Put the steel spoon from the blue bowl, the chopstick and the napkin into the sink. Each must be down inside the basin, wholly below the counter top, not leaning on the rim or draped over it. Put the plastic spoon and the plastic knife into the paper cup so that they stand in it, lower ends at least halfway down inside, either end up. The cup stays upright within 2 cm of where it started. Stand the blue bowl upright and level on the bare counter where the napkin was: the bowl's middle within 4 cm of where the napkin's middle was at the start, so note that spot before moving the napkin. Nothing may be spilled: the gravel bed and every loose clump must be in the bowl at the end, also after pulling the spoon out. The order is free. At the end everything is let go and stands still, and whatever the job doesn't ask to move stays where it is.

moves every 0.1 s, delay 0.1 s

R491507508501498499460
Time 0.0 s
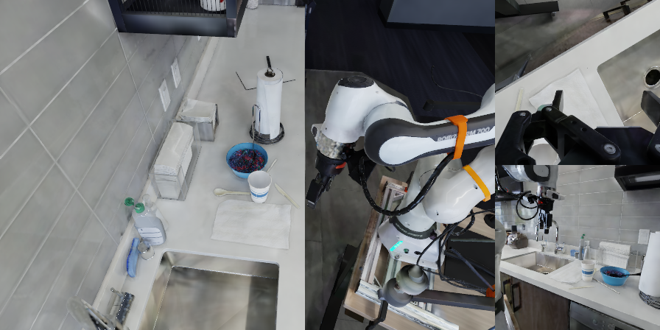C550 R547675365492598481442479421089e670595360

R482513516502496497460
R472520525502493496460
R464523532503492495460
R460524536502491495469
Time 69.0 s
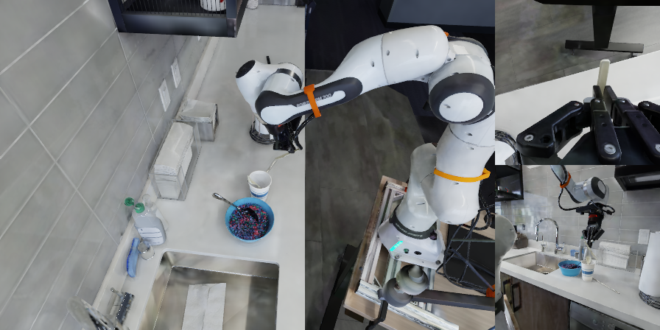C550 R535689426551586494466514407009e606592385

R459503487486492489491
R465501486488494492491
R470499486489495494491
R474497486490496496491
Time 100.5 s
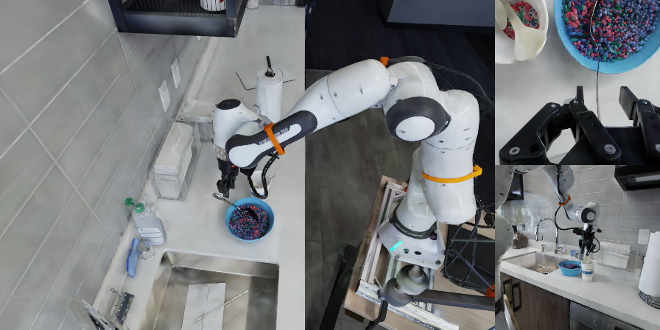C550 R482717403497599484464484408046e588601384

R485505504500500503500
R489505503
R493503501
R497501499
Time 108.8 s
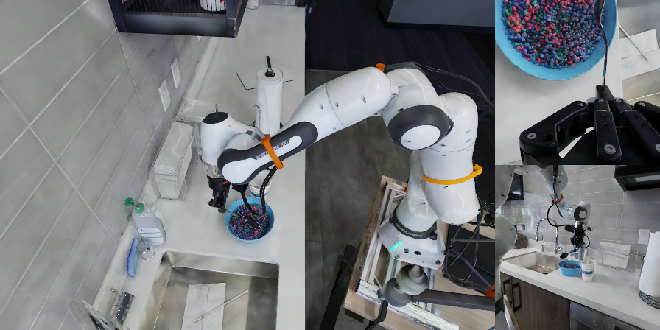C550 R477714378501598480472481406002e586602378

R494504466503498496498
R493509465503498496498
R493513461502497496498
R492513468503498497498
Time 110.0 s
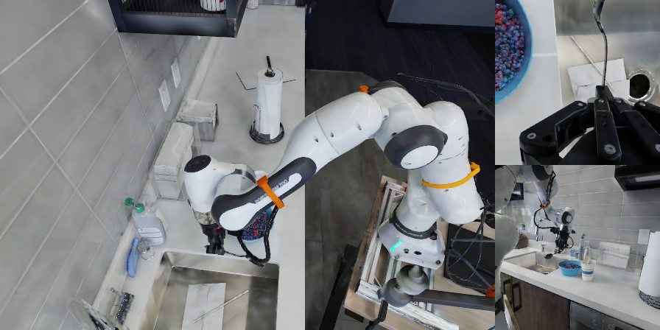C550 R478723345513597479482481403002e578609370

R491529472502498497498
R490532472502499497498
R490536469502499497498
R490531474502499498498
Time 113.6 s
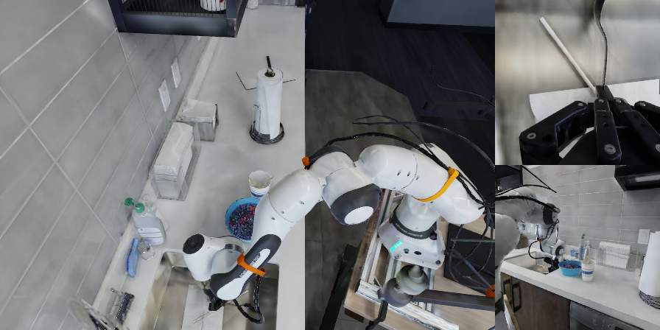C550 R475784328519596481487483402002e557649362

hold
hold
hold
hold
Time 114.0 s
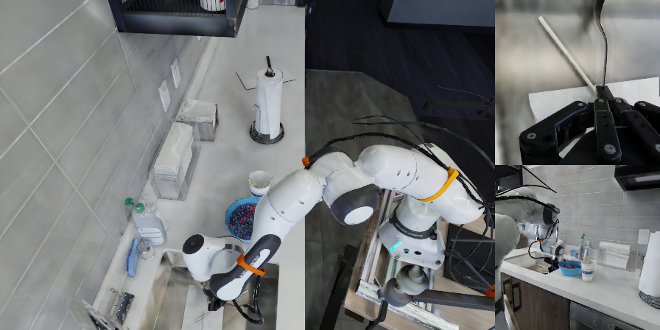C550 R475783328519596481486483402002e557649362

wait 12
R501499500500500500528
R501499500500500500528
R501499500500500500526
R500499500500500500517
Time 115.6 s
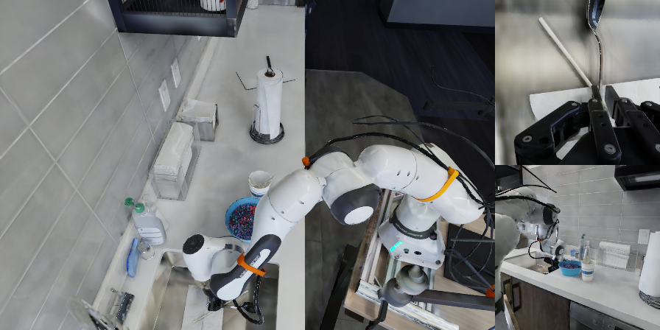C550 R475783328519596481486483402022e557649362

R500499500500500500508
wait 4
R500487501
R500474501
R500453503501499502500
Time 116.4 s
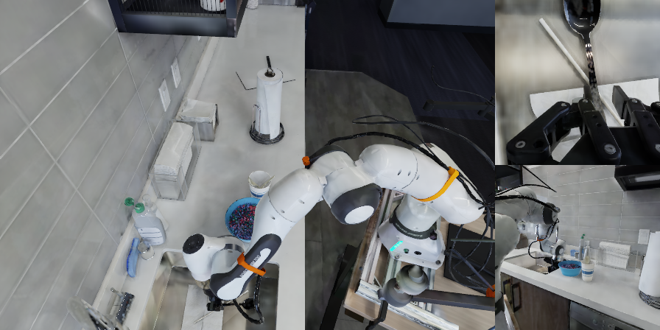C550 R475782327518596481486483402030e558646362

R502436506503499502500
R505426509504499503500
R508421511505500502500
R513422513506500502500
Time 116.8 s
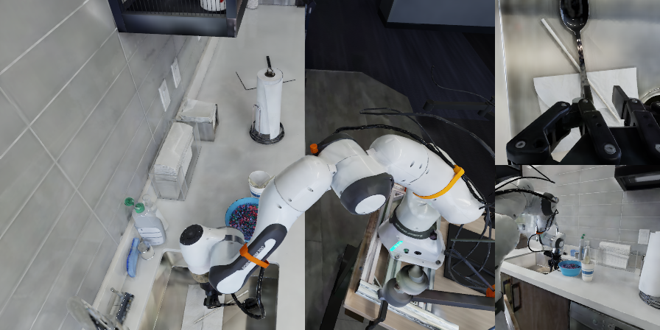C550 R473766328515597482487484402030e561636362

R517424515506500502500
R524427517507500503500
R529430518506500503500
R536432519506500503500
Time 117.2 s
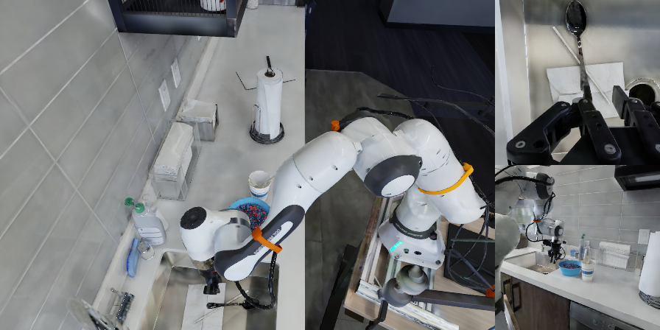C550 R476741331510599487488489401030e572618363

R540433520505500502500
R543434521505500502500
R544435521505500503500
R533454516504501502500
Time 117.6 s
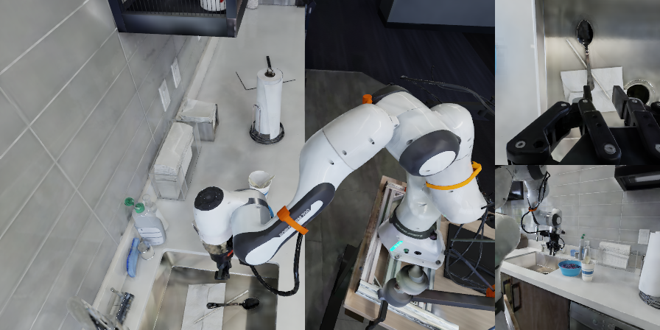C550 R485722337507599492489493401030e585604365

R523472510
R512489505
R504499503
R499502502
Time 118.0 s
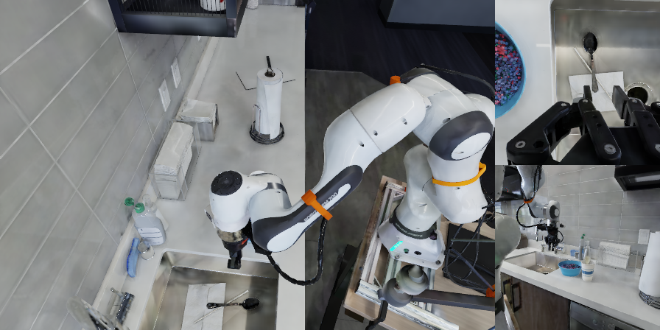C550 R492714339506600493488494401030e594597367

R496501501
R494499500
R495499499
R495499499
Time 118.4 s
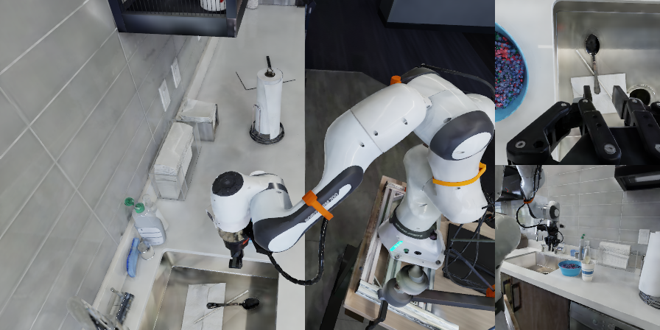C550 R492715339506600494488495401030e594597367

R495499499
R495500499
R497501499
R498502500
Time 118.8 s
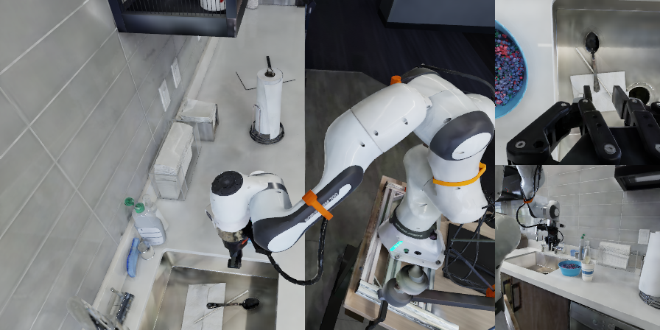C550 R491714339505600494488495401030e594597367

R499502500
hold
hold
hold
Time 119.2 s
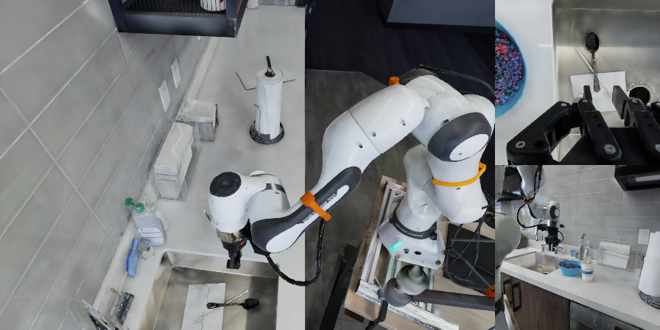C550 R491715339506600494488495401030e593597367

hold
hold
hold
hold
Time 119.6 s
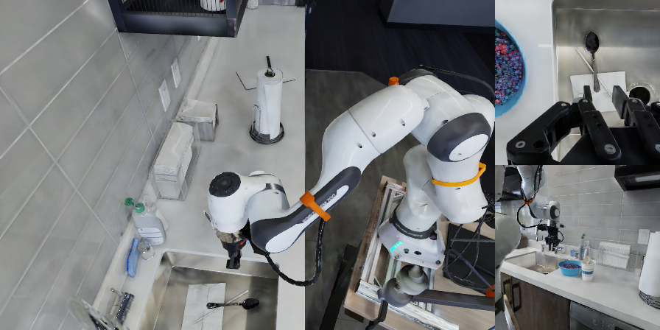C550 R491715339506600494488495401030e593598367

hold
hold
hold
hold
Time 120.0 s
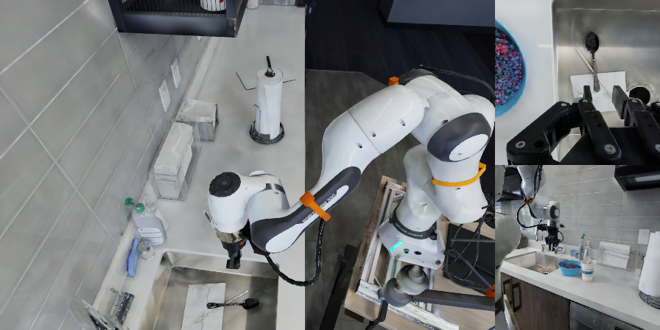C550 R491715339506600494488495401030e593598367

hold
hold
hold
hold
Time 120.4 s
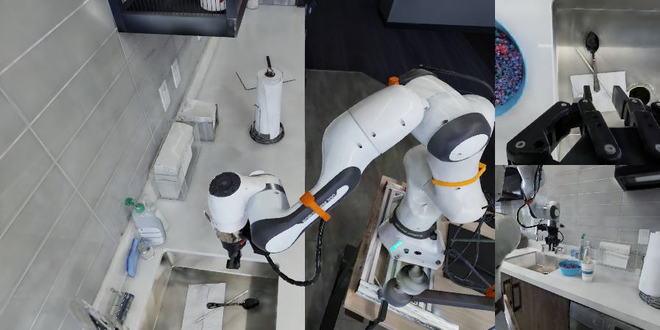C550 R491715339506600494488495401030e593598367

done
